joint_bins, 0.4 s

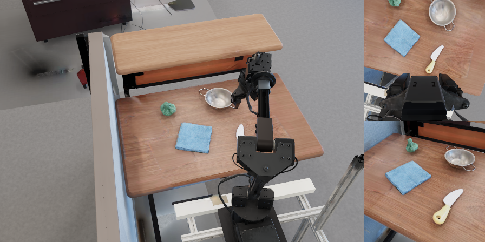R joints -17 -21 22 11 79 -37, 235 -36 225, 19 6 -98, 33 -94 0, 49. Camera -409 252 922, 65 -12 -75, -18 -98 0

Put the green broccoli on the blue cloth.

161 148 120 121 117 162 255
